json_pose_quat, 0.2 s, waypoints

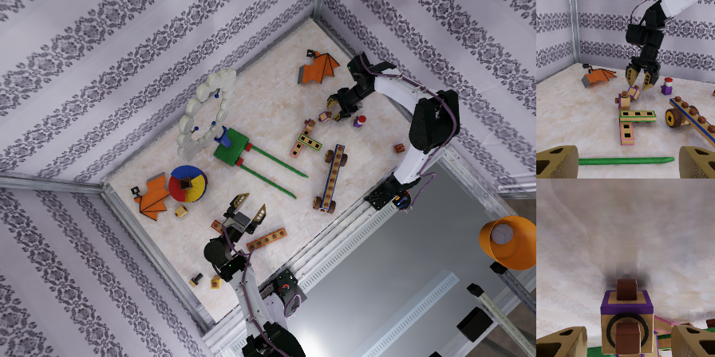R 377 -324 45, 16 52 -84, -95 30 1, 45. L 296 130 219, 26 -96 -3, -96 -26 5, 55. Camera 259 98 950, 9 -6 -99, -65 -76 -1
{"right": {"position": [0.377, -0.324, 0.045], "rotation": [0.226, -0.565, 0.775, 0.171], "gripper": 0.045}, "left": {"position": [0.296, 0.130, 0.219], "rotation": [0.438, 0.581, -0.421, 0.541], "gripper": 0.055}}

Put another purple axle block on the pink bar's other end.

{"right": {"rotation": [0.226, -0.565, 0.775, 0.170], "gripper": 0.041}, "left": {"rotation": [0.437, 0.582, -0.420, 0.542]}}
